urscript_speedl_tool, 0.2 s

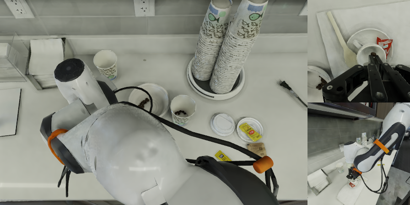R -192 810 326, 1 100 2, -100 1 2, 8. Camera 893, -1 89 45, 100 1 0

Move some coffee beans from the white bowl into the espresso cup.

speedl(in_tool([-0.004, -0.007, 0.031, 0.02, 0.01, 0.01]), a=5)
rq_move(255)
